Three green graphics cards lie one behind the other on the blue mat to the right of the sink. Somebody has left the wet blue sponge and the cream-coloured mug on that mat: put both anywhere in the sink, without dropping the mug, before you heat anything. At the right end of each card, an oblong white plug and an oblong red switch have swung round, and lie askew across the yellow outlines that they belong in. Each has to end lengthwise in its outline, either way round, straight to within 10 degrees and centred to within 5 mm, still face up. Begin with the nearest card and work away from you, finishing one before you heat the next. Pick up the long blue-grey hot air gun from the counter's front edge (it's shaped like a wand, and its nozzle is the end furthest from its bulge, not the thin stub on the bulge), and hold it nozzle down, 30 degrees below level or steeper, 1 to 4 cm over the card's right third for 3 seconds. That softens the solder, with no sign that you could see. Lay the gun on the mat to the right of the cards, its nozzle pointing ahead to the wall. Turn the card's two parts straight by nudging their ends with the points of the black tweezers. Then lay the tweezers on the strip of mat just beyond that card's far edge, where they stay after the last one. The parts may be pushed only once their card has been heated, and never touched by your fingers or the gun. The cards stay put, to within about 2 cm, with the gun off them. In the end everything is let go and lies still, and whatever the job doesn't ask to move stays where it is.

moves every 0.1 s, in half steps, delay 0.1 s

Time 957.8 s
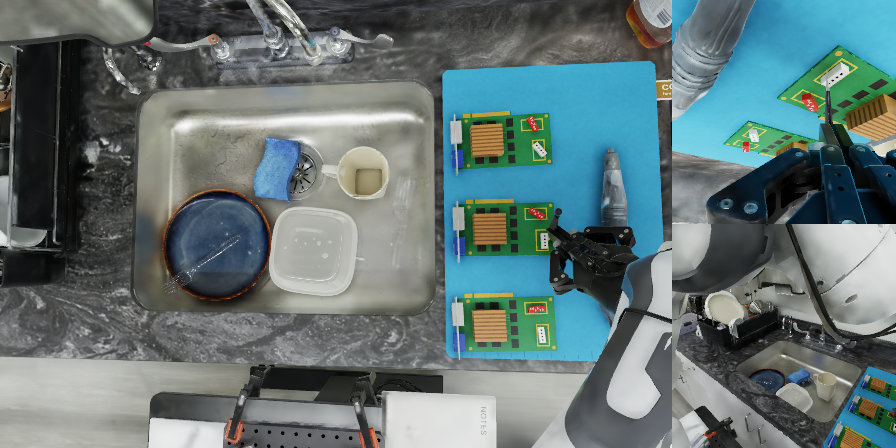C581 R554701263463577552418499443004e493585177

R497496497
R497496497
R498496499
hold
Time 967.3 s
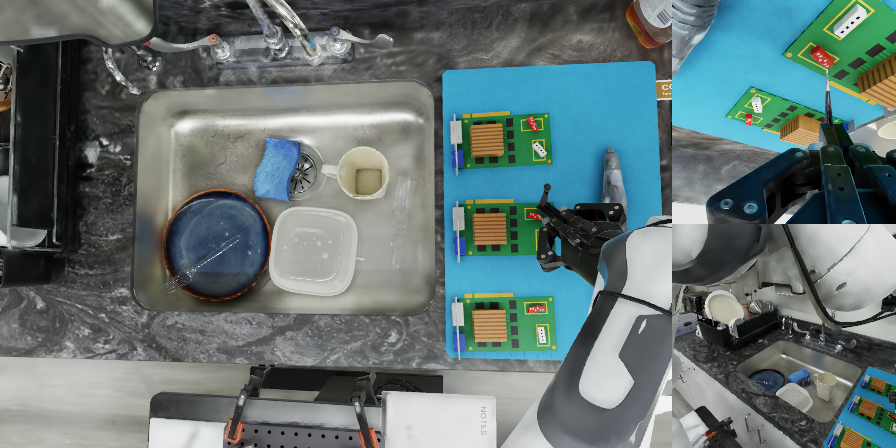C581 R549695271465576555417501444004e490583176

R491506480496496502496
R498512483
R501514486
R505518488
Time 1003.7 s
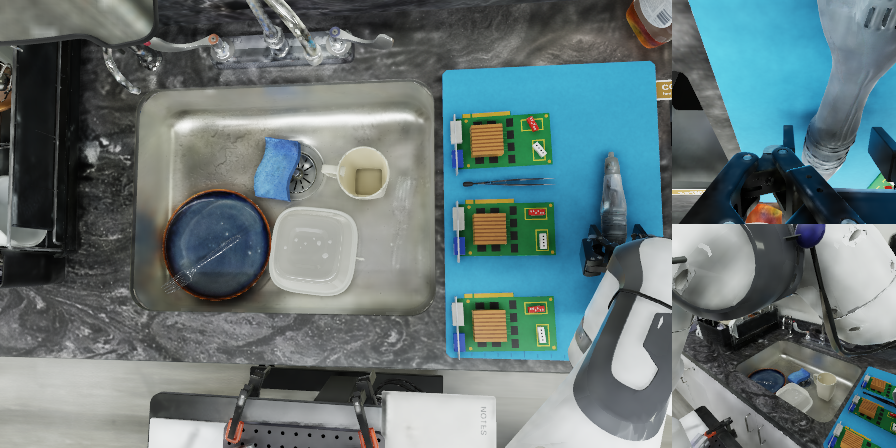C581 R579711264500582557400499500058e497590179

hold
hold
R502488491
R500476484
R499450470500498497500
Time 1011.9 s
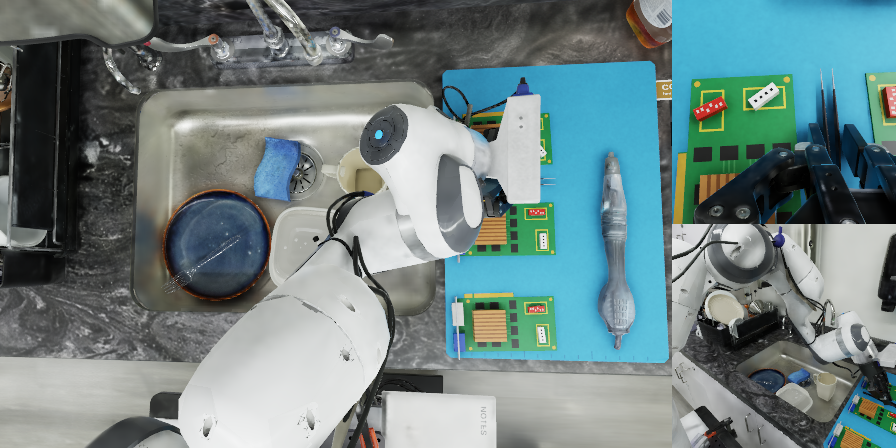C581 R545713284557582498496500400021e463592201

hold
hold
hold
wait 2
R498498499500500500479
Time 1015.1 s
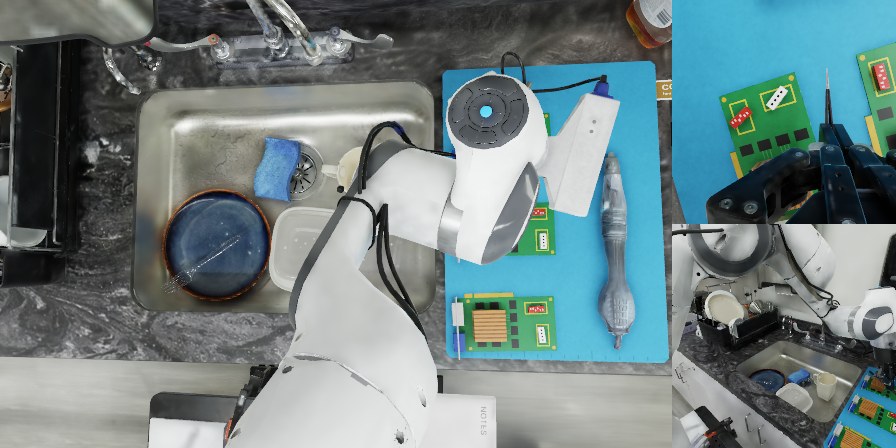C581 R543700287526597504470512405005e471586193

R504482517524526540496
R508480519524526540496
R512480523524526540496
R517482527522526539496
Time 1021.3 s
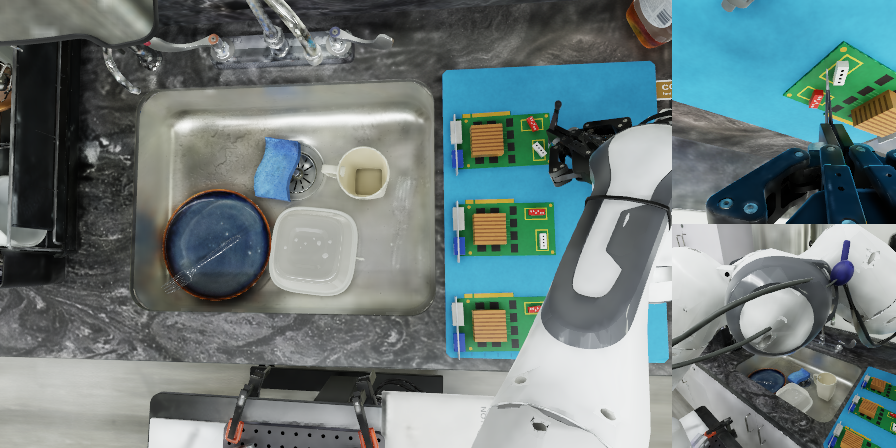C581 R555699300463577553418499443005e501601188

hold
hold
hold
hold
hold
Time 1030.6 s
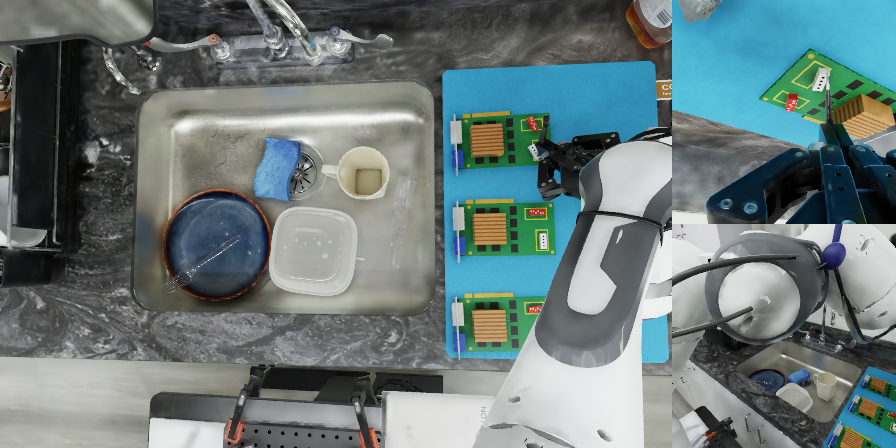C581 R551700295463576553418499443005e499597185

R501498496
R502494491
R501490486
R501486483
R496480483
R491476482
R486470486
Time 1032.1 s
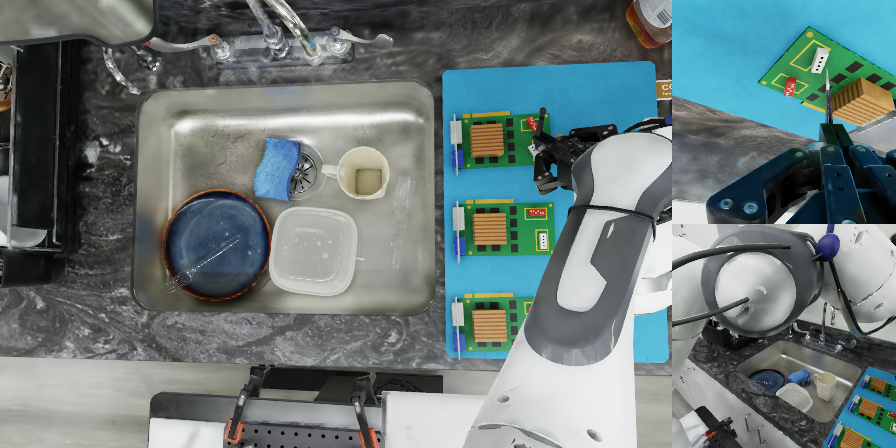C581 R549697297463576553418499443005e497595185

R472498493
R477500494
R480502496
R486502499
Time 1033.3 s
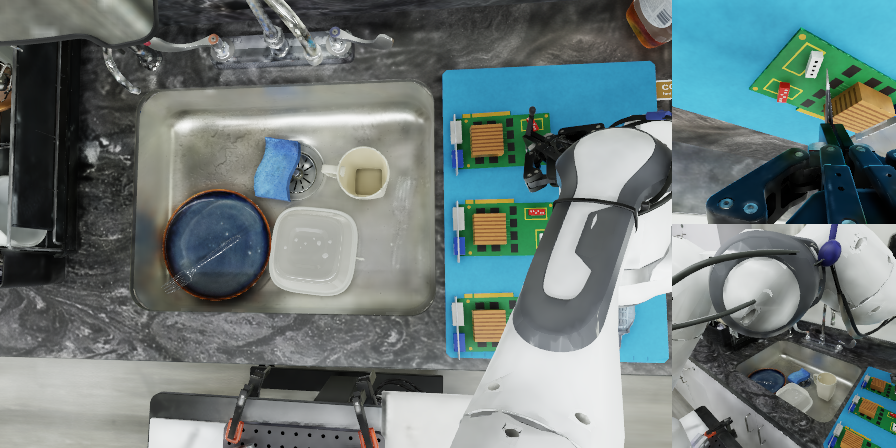C581 R546700298463577552418499443004e497596187

R498498506
R498498506
R496498505
R496498505
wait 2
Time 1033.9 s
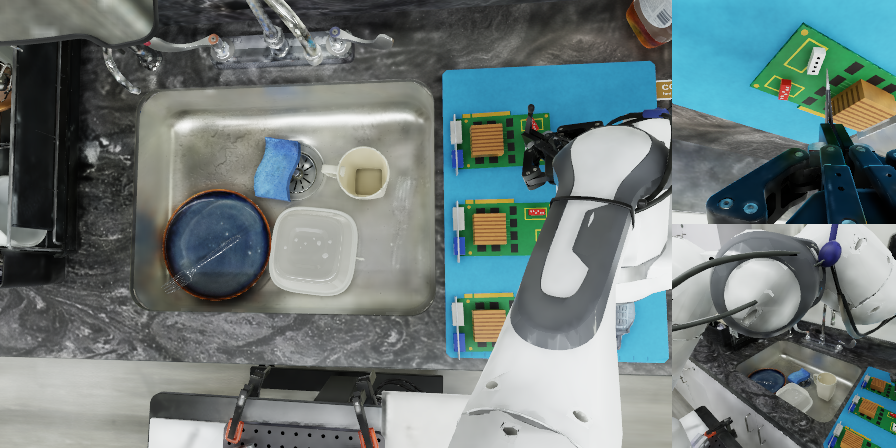C581 R546700299463577552418499443004e497596187

R501500496
R502500494
R501500496
hold
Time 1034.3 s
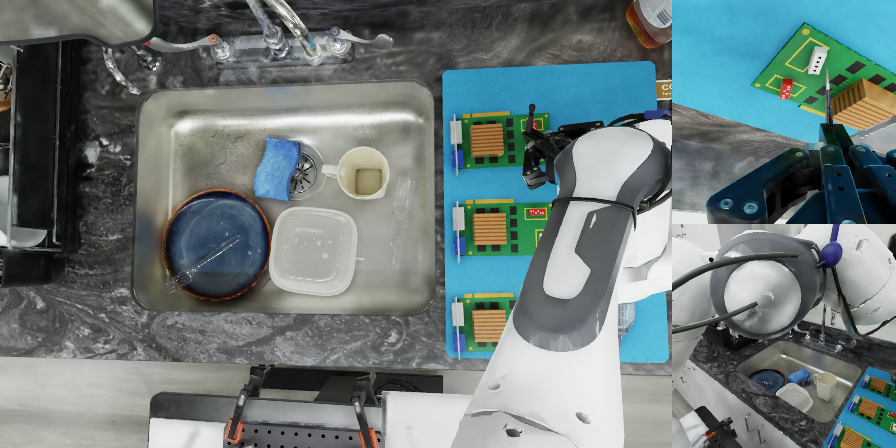C581 R546700299463577553417499444004e497596186

R496500499
R496500499
R497500497
R497500497
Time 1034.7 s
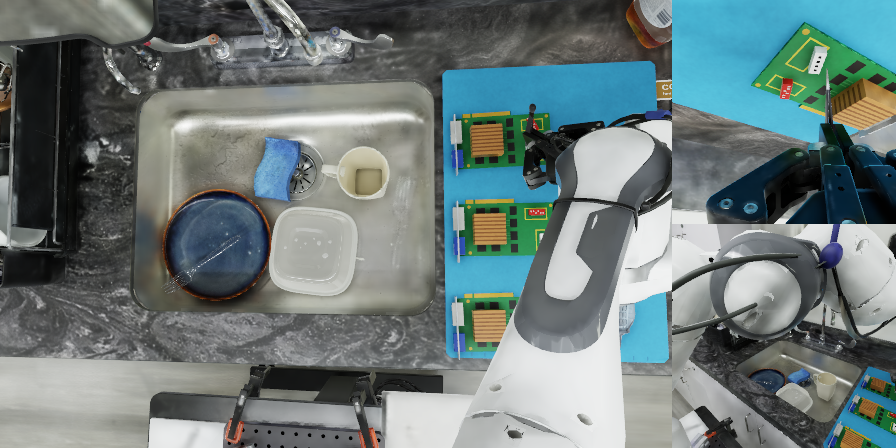C581 R546699299463576553417499444004e498596186

R498500496
R498500499
R500500500
R507502501
R512504502
R513504503
R517502501
R519500502
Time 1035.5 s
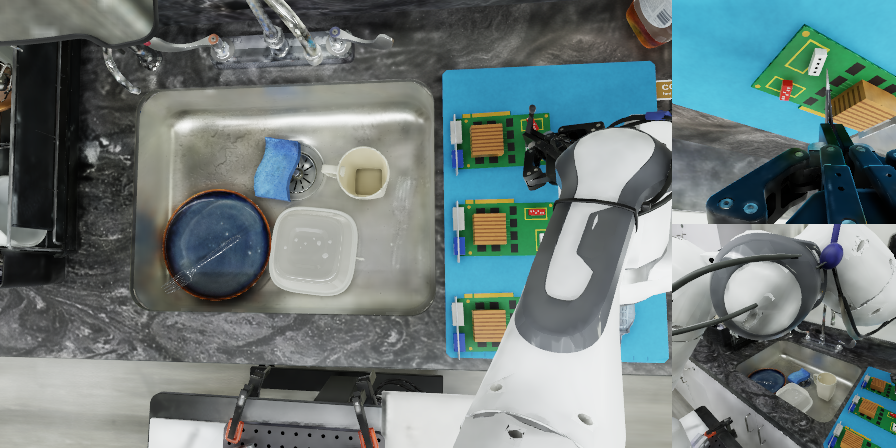C581 R547700299463576553417499444004e498596186

R517498501
R517498501
R515498507
R514500514
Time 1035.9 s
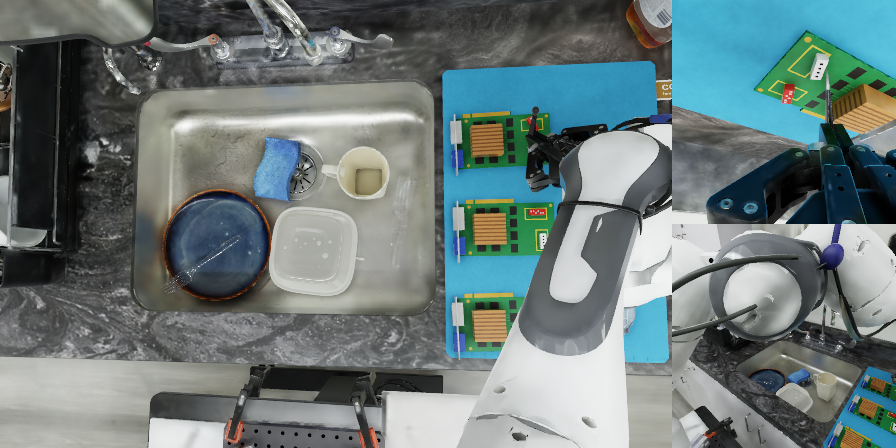C581 R548700298463576553417499444004e498596186

R511500515
R510500513
R508500512
R507500511
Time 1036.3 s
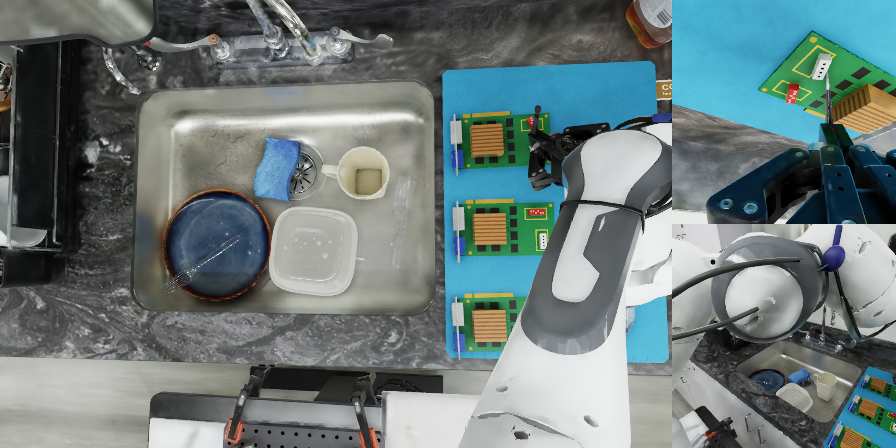C581 R548700299464576553417500444004e498597186

R507498511
R506500508
R503502505
R503504500
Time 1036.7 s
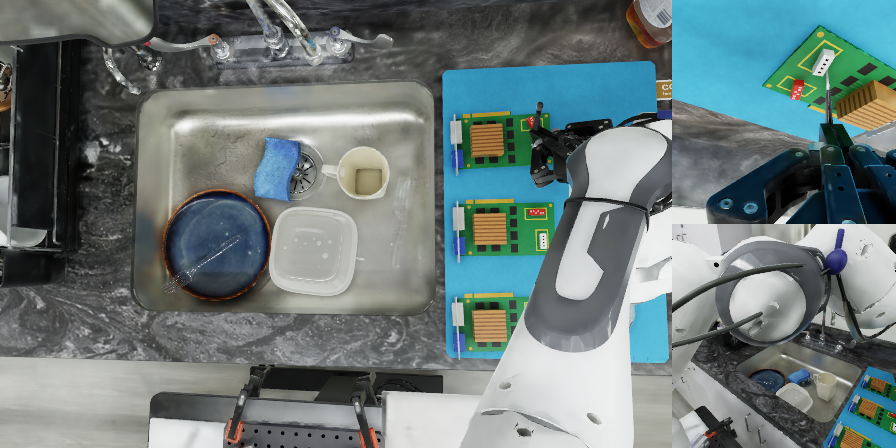C581 R549699300463576554418500443004e499598187

R501504498
R501502496
R501500496
R501498496
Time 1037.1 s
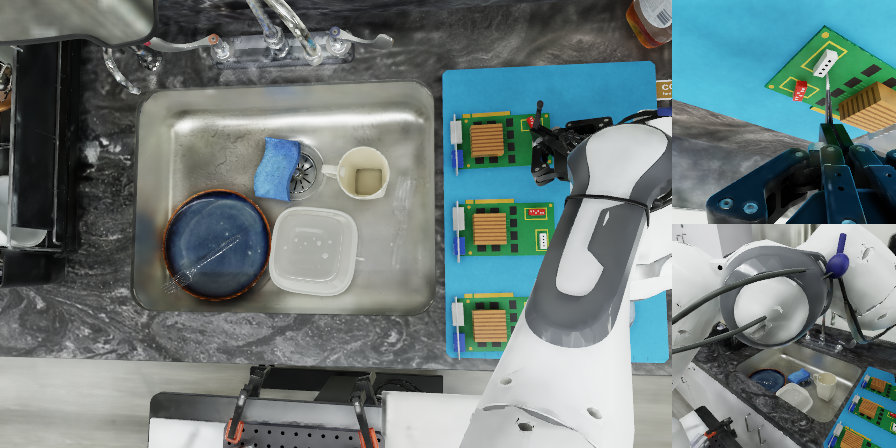C581 R549700300463576553418500443004e499599187

R500498497
hold
hold
hold
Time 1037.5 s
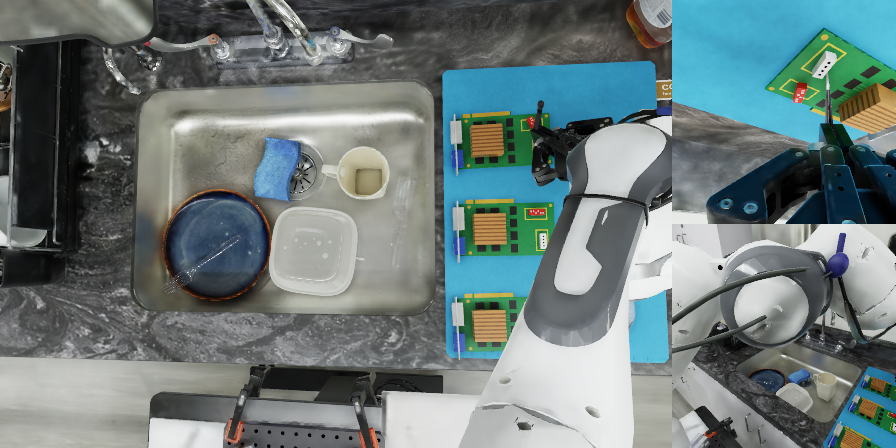C581 R549700300463576553418499443004e499599187

hold
R500498500
R503498503
R503498503
R503498503
R503500503
R503500503
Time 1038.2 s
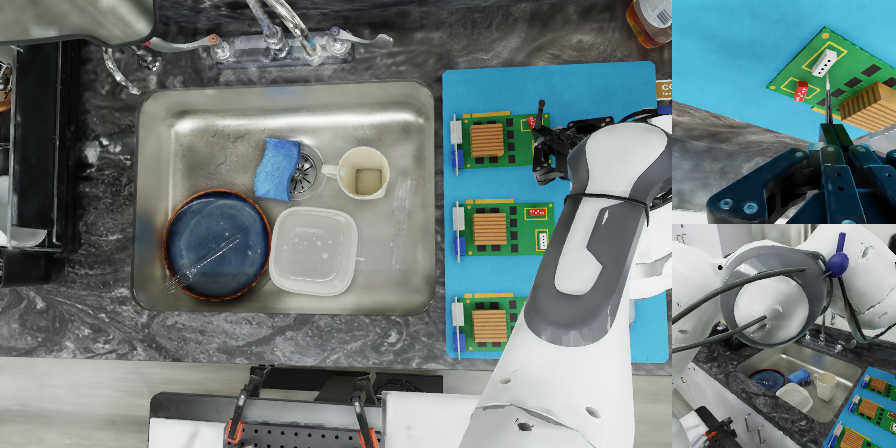C581 R550700300463576553418499443004e499599187

R503500503
hold
hold
R502504501
R502504501
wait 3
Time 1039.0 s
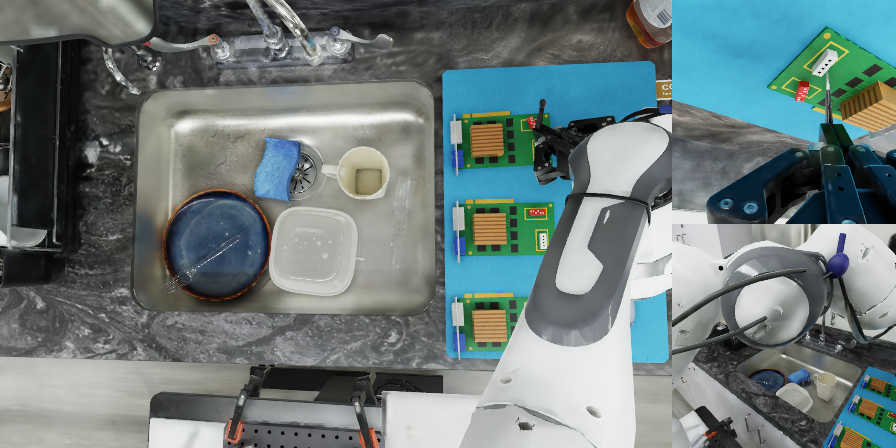C581 R550700300463577553418499443004e499599188

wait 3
R493496499
R488494498
R481490495
R478486489
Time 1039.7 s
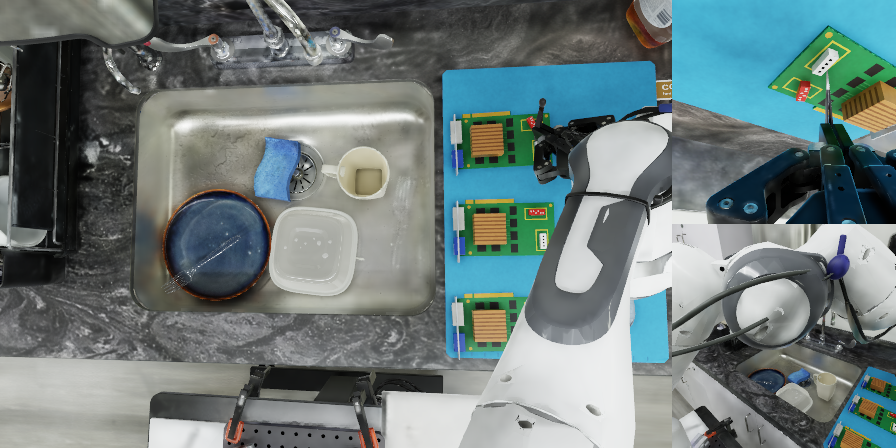C581 R550700301463576553418499443004e499599188

R480480483
R479474478
R486470473
R489470470
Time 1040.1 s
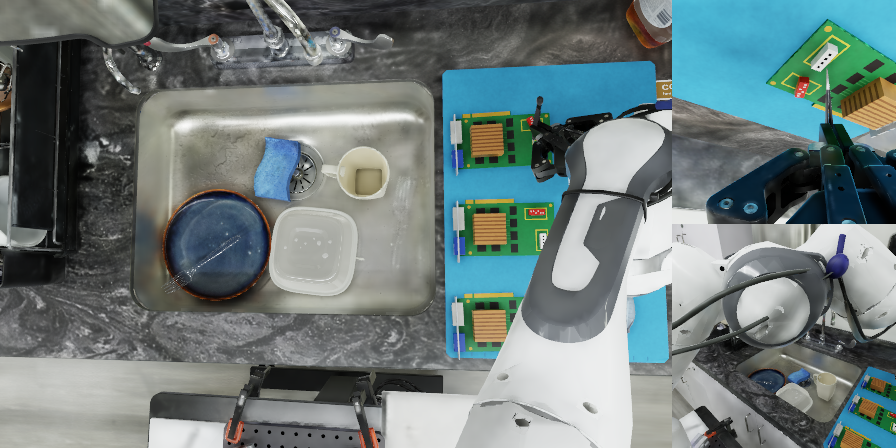C581 R549699301463576553418500443004e499599188

R495472468
R502478466
R508482468
R513484472
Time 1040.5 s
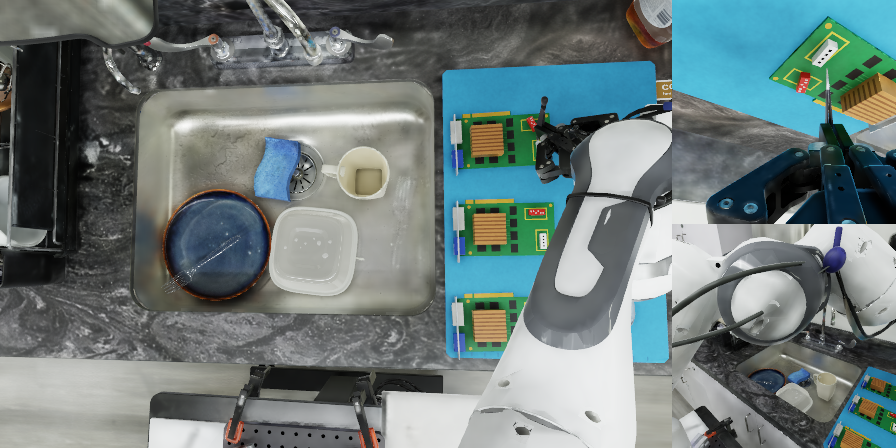C581 R550697300463577553418500443004e499598187

R513488477
R516488484
R516492493
R518498497
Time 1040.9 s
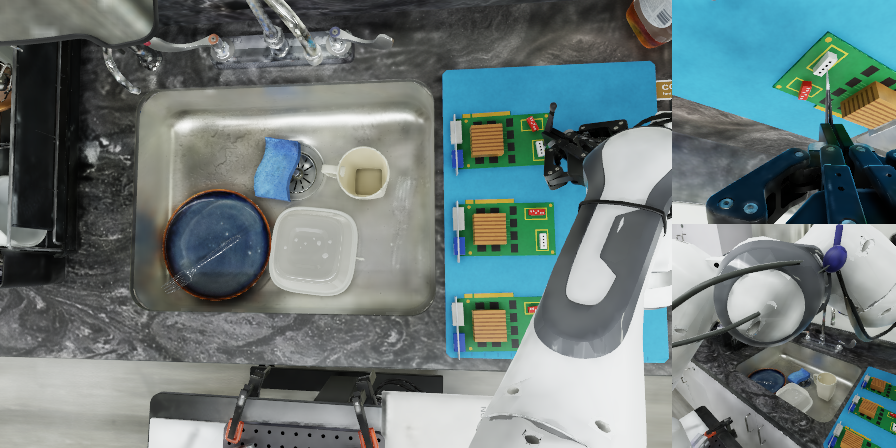C581 R553697298463577552418500443004e499598186

R516504503
R515510504
R512516505
R509518502
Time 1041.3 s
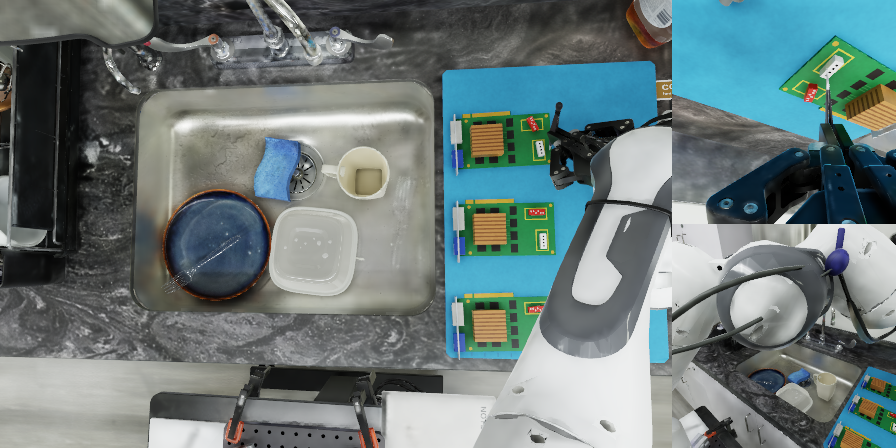C581 R555697298464577552418500443004e500599187

R504514498
R498508496
R497502495
R495498493
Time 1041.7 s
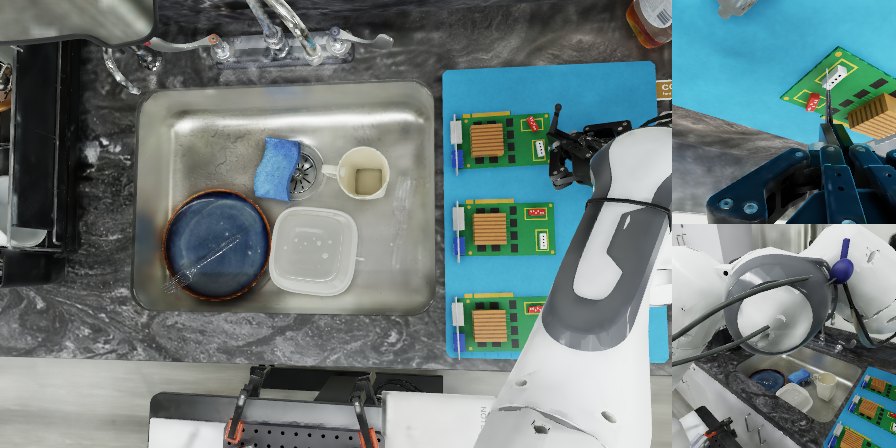C581 R555700299463577552418499443004e501601187

R495498493
R495498493
R495498493
R495498493
R495498493
R495496493
R495496496
R497494497
R497494497
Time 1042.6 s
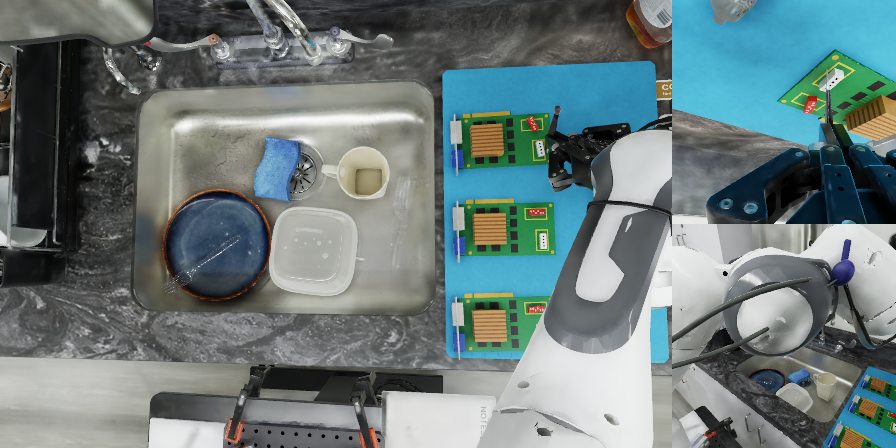C581 R555700298462577552418498443004e501601187

R497494497
R497494497
R498494499
R500496500
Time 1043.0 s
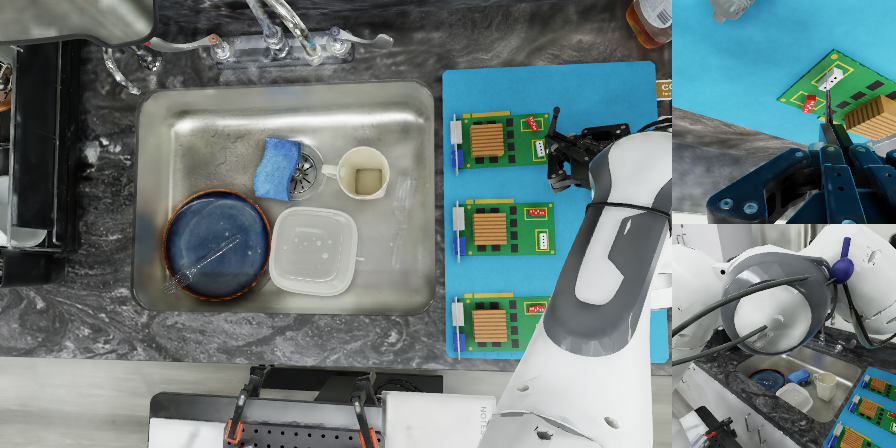C581 R554700298463577552418499443004e501600187

hold
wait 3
R497502503
R491502505
R492502504
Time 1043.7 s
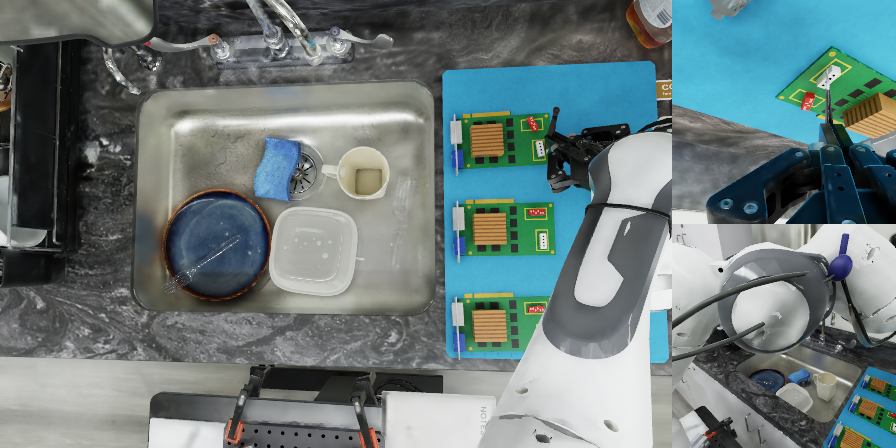C581 R554699297463577553418499443004e501600186

R492502504
R494500501
R496498499
R496498499
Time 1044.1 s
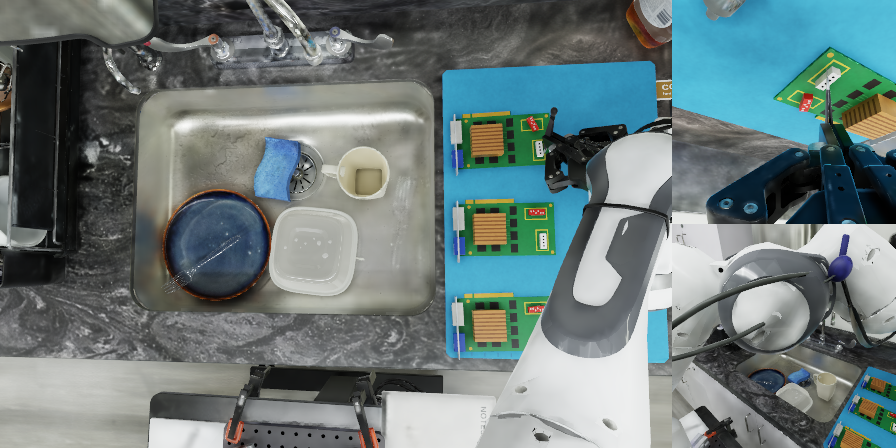C581 R553700298463576553418499443004e501600186

R496496499
R497496500
R497496500
hold
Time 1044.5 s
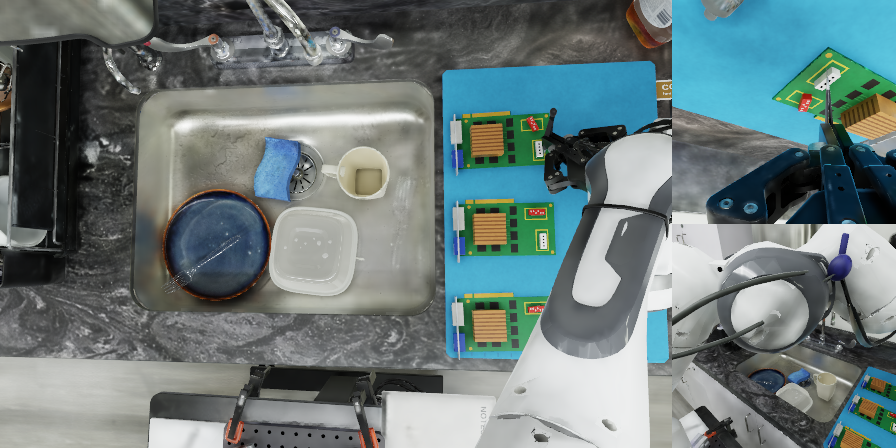C581 R553700297463576553418499443004e501599186

hold
hold
hold
hold
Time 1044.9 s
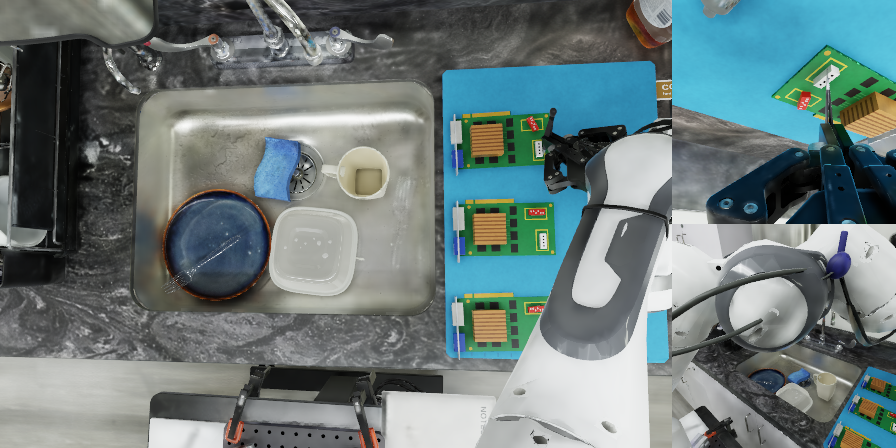C581 R553699297463576553418499443004e500599186

hold
R503498505
R507494511
R510490513
R513486519
R515484523
R512484526
R508486525
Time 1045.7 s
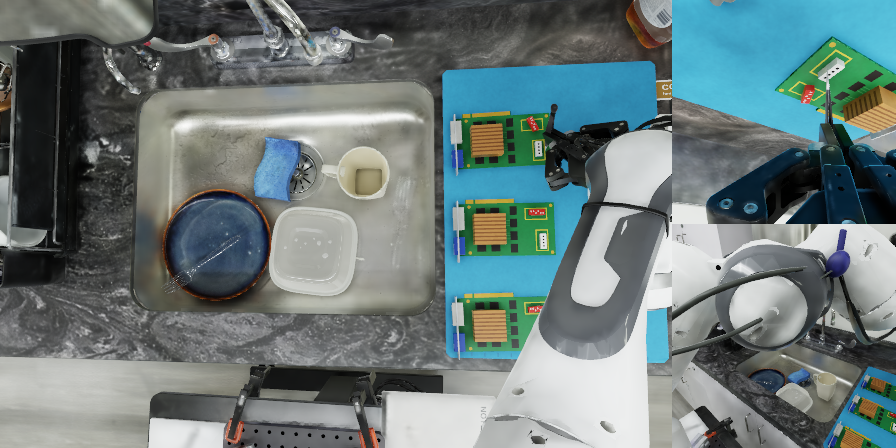C581 R553698299463576553418501443004e500599186

R504488524
R498492522
R492496519
R488498518
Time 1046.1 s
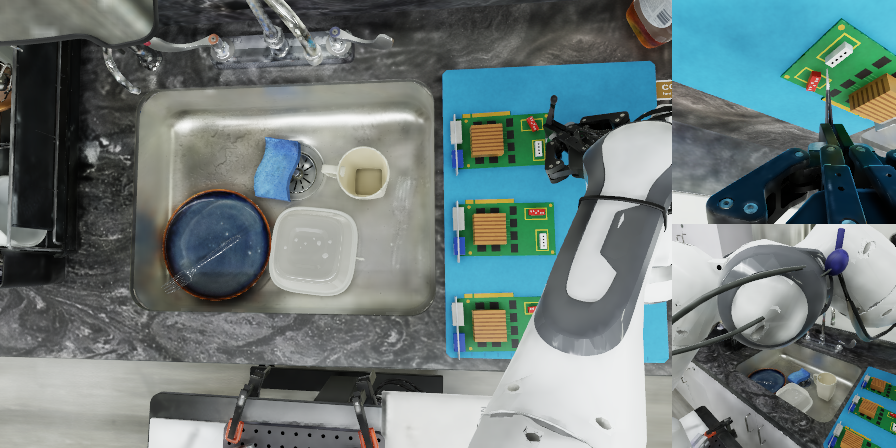C581 R553696301464576554418502442004e500599187

R485498519
R485502521
R485504521
R491510521
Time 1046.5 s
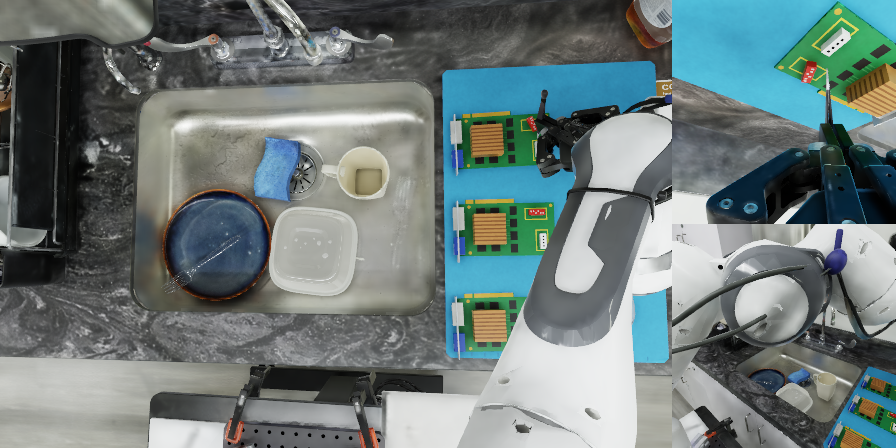C581 R549696303463576553419501442004e499599188

R495516519
R499516514
R503522513496504502496
R506526515496504502496
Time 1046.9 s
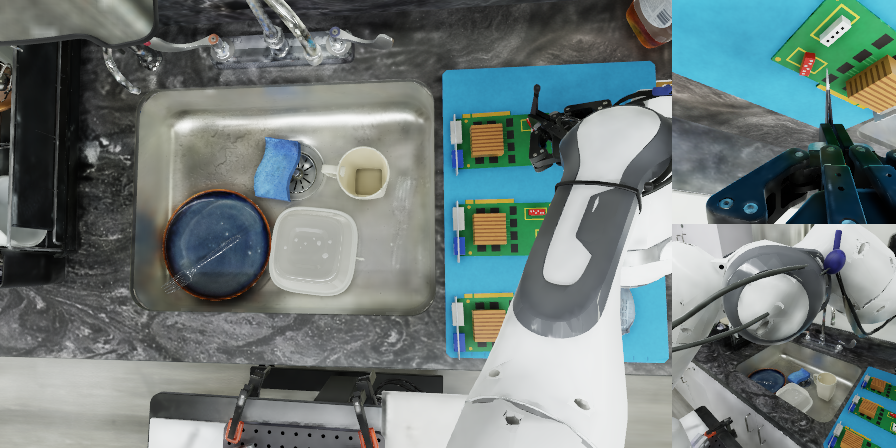C581 R548696305463576553419501441004e498599189

R507526514496504502496
R507526514496504502496
R508522512
R510518510
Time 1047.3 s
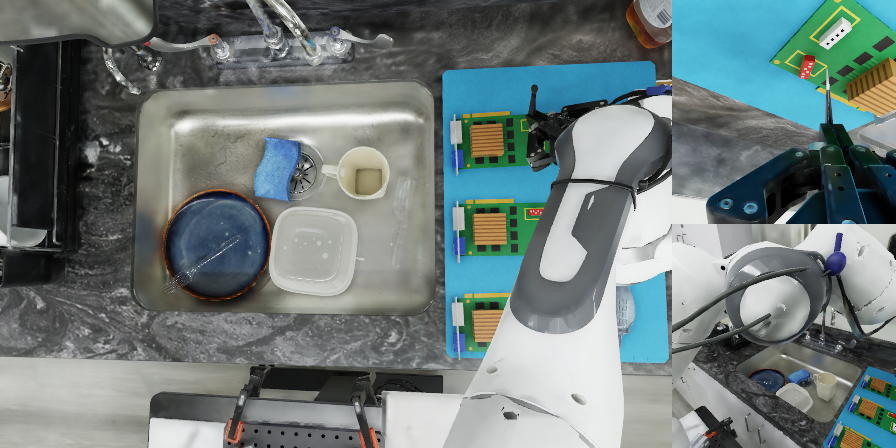C581 R547697305463576553419501442004e498599189

R510516510
R508516509
R506516508
R505512509
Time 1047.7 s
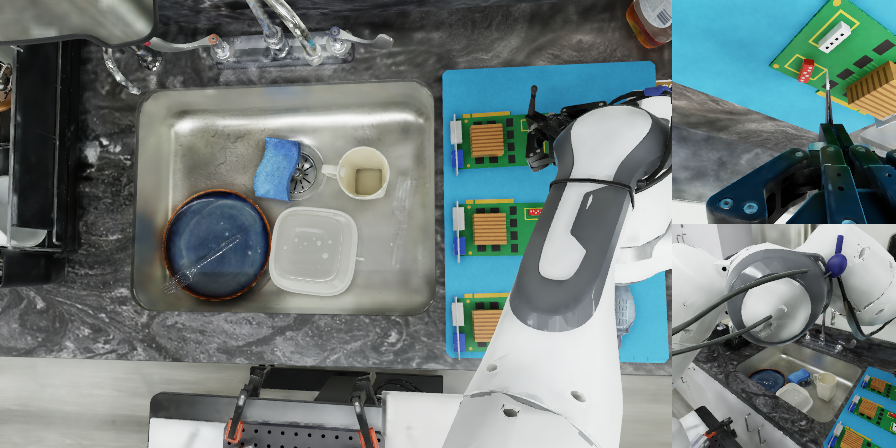C581 R547698305463577553418501442004e498600189

R504506508
R505502507
R506498505
R506498505
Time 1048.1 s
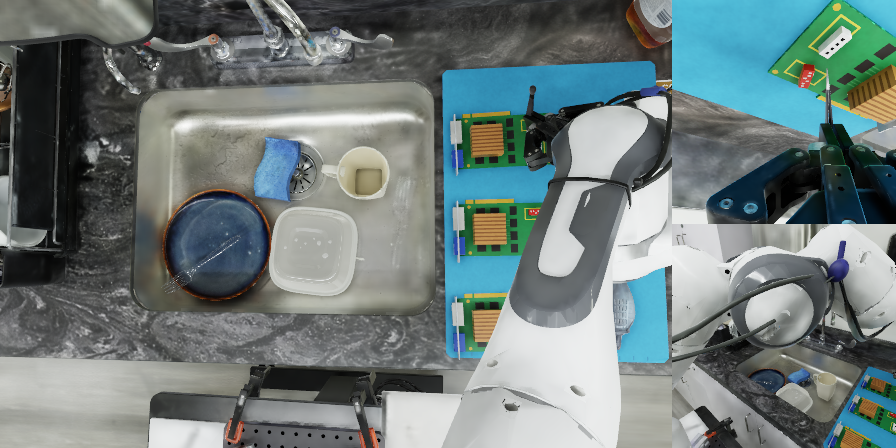C581 R547700306463577553418500443004e499601190

R506498505
R505500504
R503502503
hold
hold
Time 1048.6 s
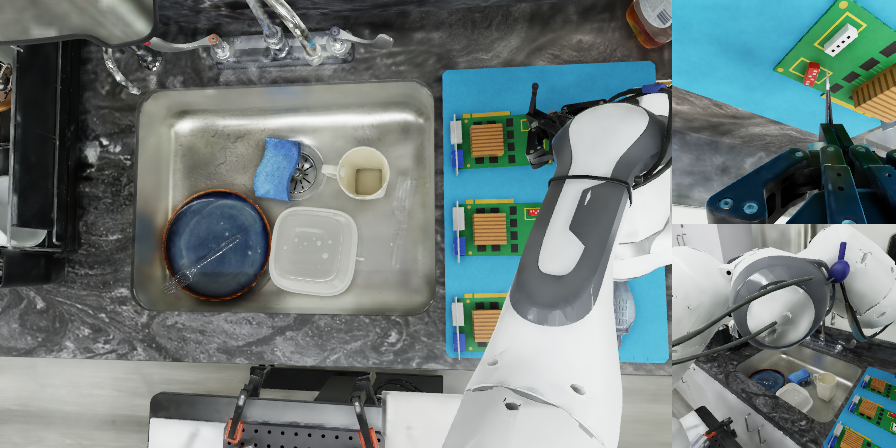C581 R548699306464577553418500443004e499601190

hold
hold
hold
R497498497
R497498497
R497498497
R497498497
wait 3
R503500503
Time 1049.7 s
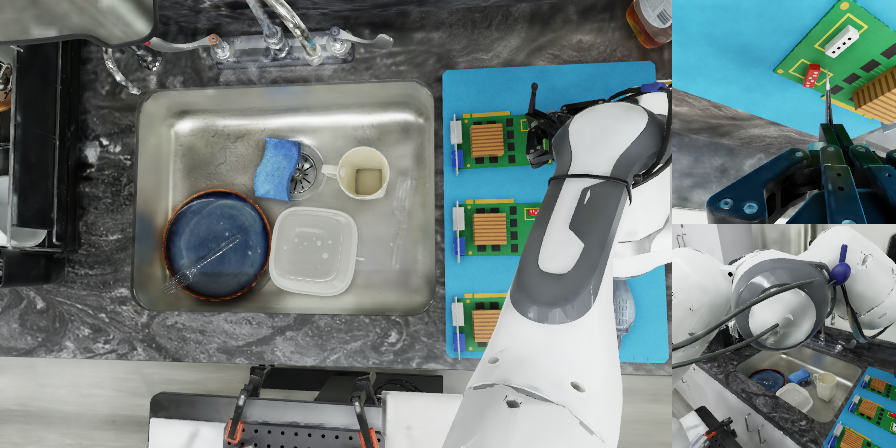C581 R548700306463577552418500443004e499602190

R508502506
R512502510
R517502514
R517504514
R518506510
R515506504
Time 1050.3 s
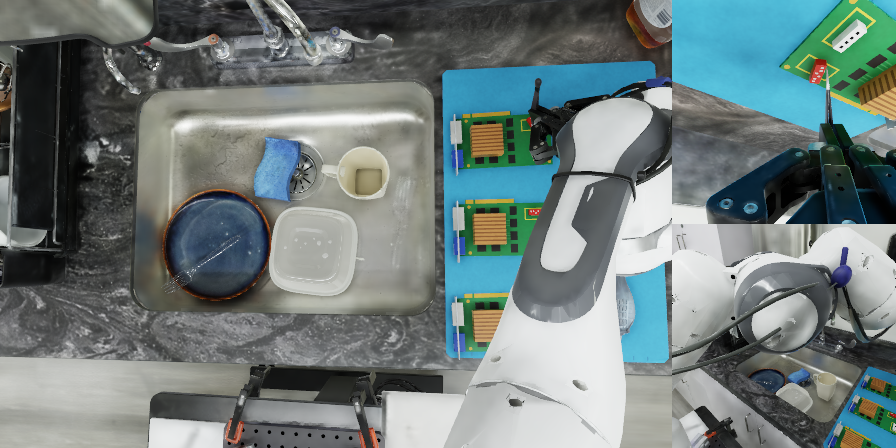C581 R549699308463577552418500443004e499603191

R513506500
R511504499
R510504498
R510504498
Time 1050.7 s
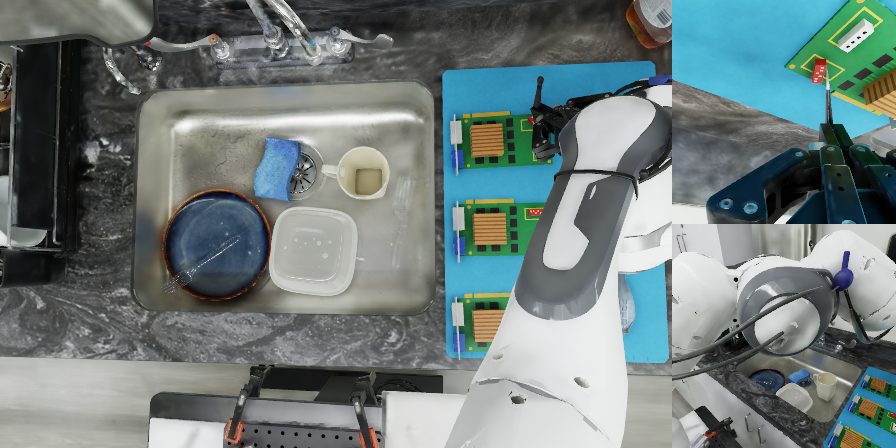C581 R550699308463577552418500443004e500604191

R510506498
R508506496
R507506498
R506504499
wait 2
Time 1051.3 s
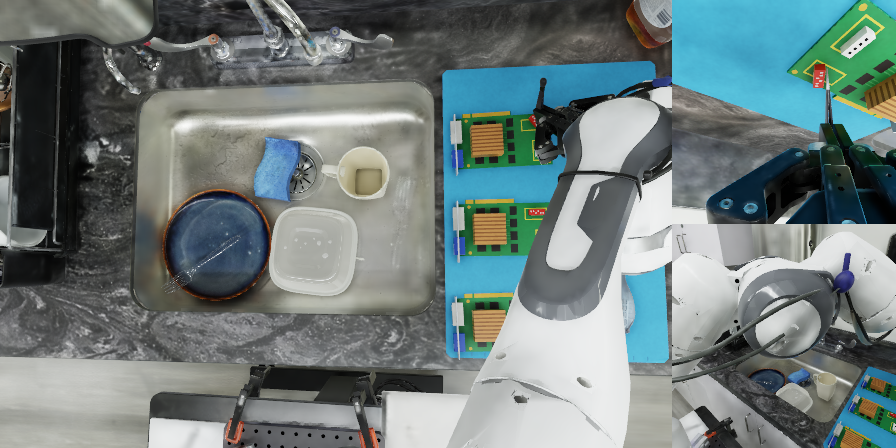C581 R551700308463577552418500443004e500604191

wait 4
R493498496
R488494493
R482490488
R477486484
R473482483
R468480482
R470478489
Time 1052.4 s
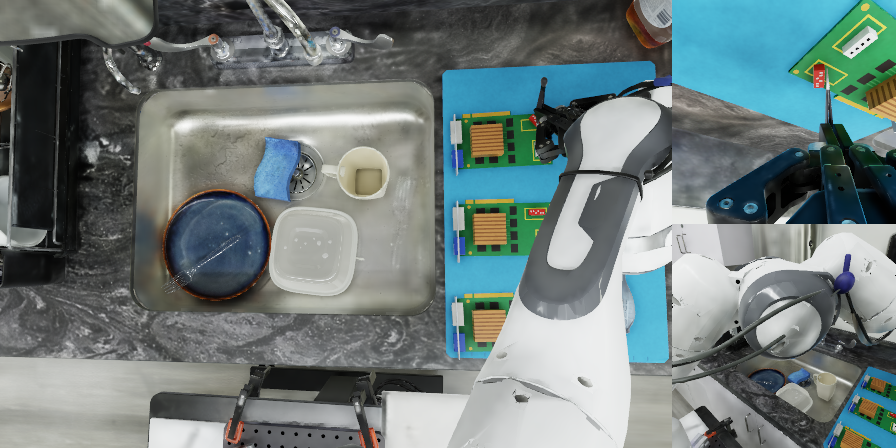C581 R551699308463577552418500443004e500604191

R473476496
R479480503
R484484510
R492486516
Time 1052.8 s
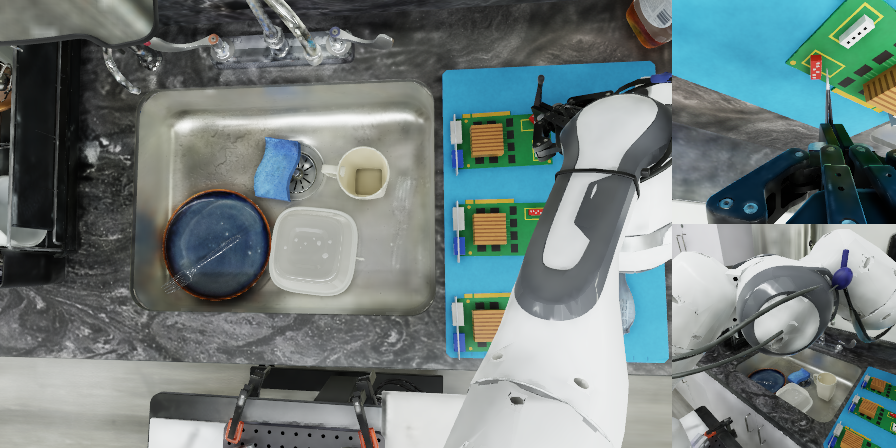C581 R549698309463577552418500442004e500603191

R499488523
R504490527
R510494529
R511502530
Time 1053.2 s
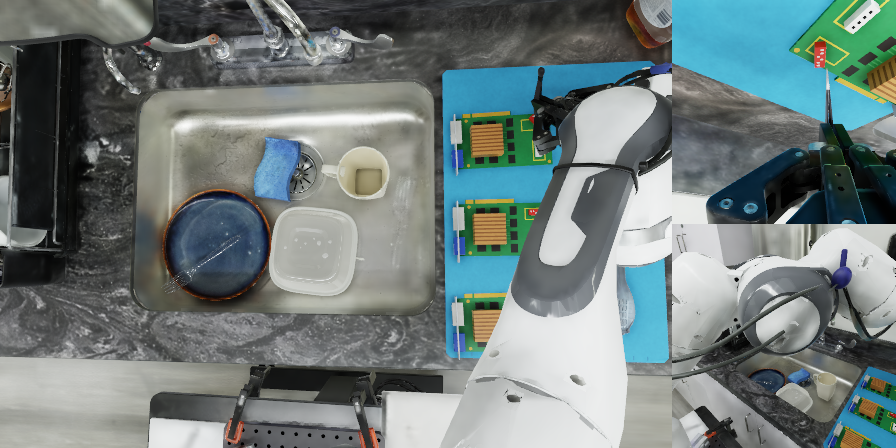C581 R549696311463577552418500443004e499604192

R514506530
R512512526
R509516523
R504520517
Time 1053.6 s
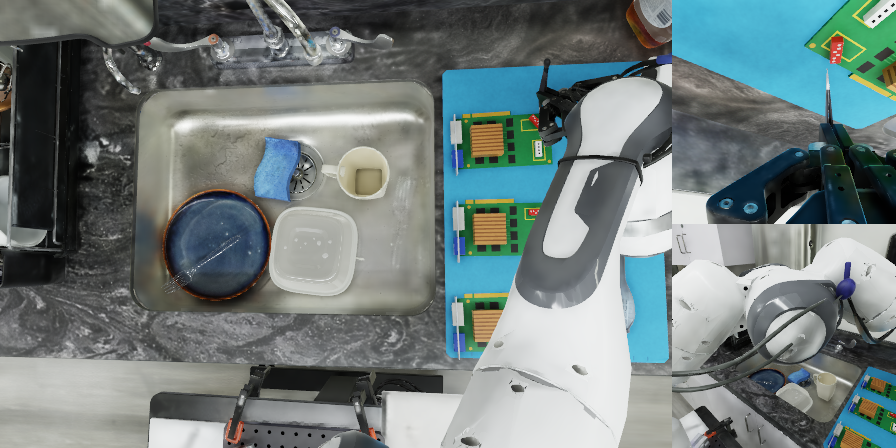C581 R551696313463577552418500443004e501608193

R501520511
R498514509
R498512506
R496508505
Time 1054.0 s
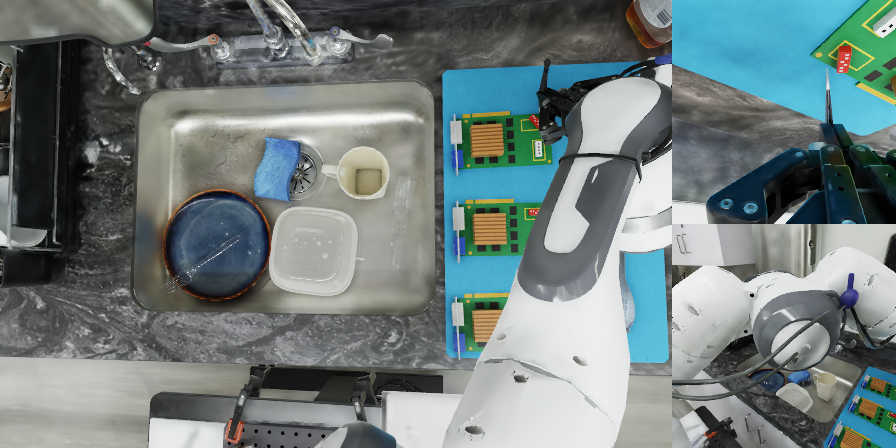C581 R552699314463577552418499443004e502610194

R493504502
R492500501
R492500501
R493500499
R493500499
R493500499
R493500499
R493500499
R493500499
R493500499
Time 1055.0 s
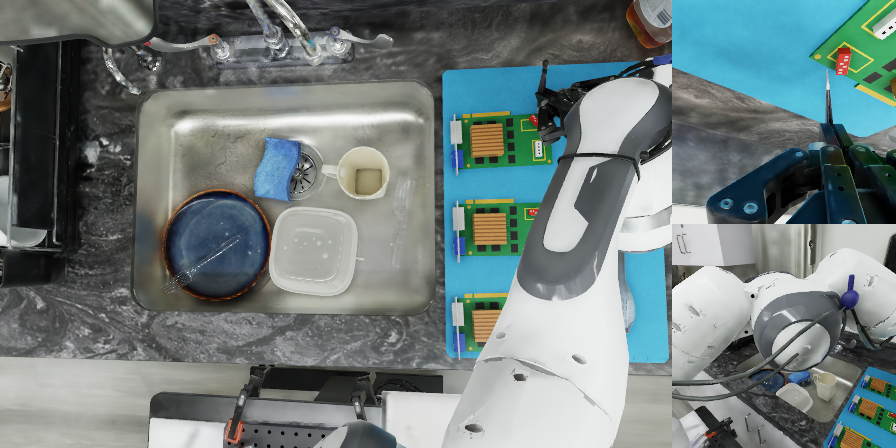C581 R551700314463577552418499443004e502610195

R494500498
R495496496
R497494495
R497494495
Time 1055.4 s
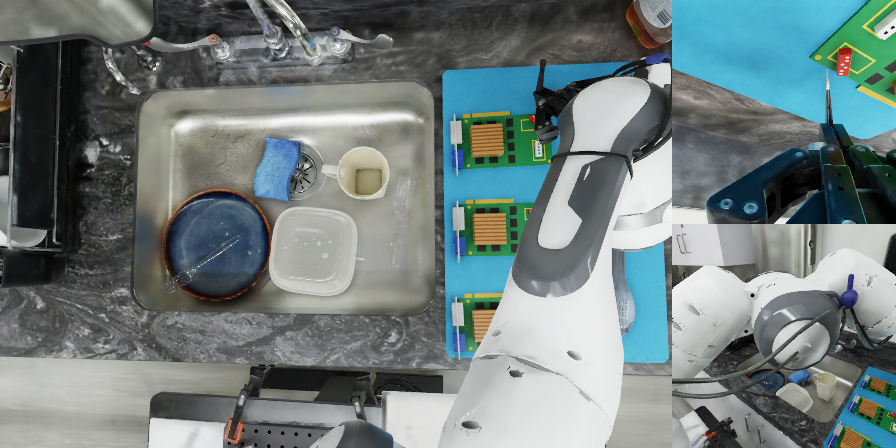C581 R551701315464577552418500443004e501610195

R498494496
R500496497
hold
hold
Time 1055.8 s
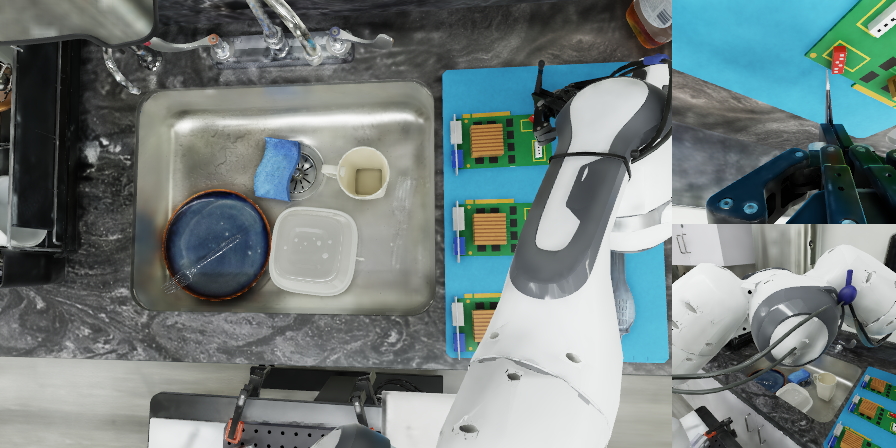C581 R550700314464577552418500443004e501609194

hold
hold
hold
hold
hold
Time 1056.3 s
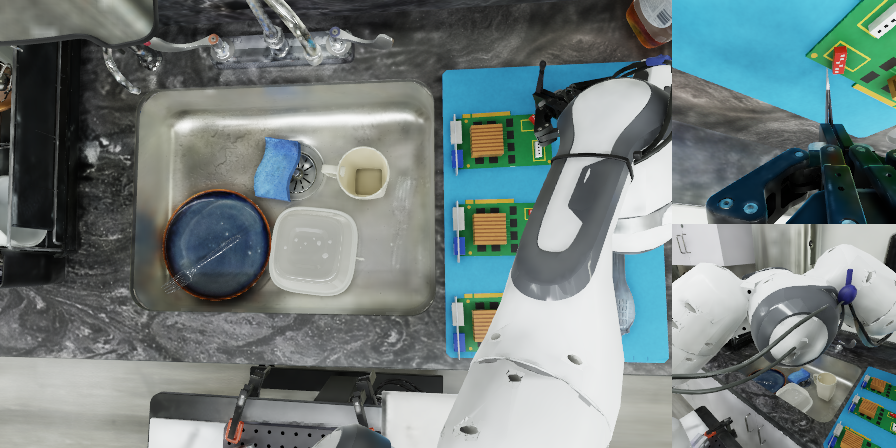C581 R551700314464577552418500443004e501609194

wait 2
R494500501
R490498497
R490498497
R491498498
R491496498
R493494499
